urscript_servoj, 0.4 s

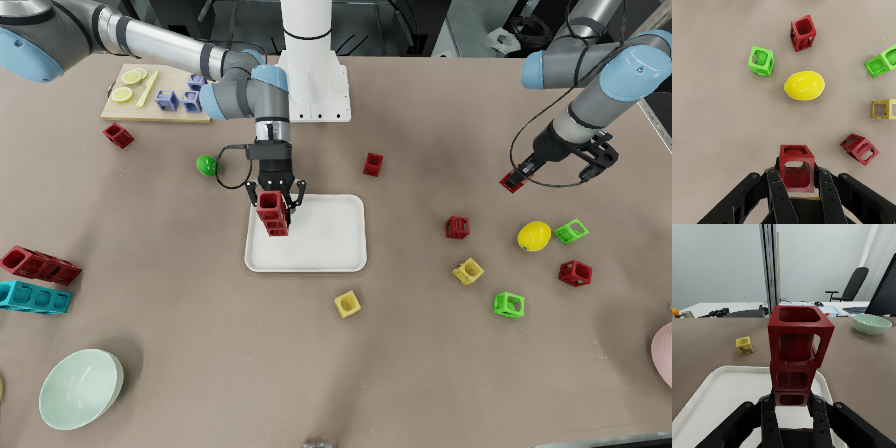R joints 17 -56 89 -67 47 74, 519 -81 97, 82 -1 -57, -1 -100 0, 45. L joints -53 -87 -108 -107 -124 -85, 429 521 116, -1 1 -100, 60 -80 -1, 45. Camera 804 10 700, -41 7 -91, 5 100 5
servoj([0.2904, -0.9798, 1.5569, -1.1655, 0.8287, 1.2882]) # right
rq_move(123) # right
servoj([-0.9264, -1.5256, -1.8918, -1.8627, -2.1668, -1.4836]) # left
rq_move(123) # left

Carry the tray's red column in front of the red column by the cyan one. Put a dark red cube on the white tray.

servoj([0.3057, -1.0308, 1.6511, -1.2020, 0.8413, 1.2768]) # right
rq_move(240) # right
servoj([-0.9610, -1.5365, -1.9693, -1.7580, -2.1862, -1.4493]) # left
rq_move(240) # left
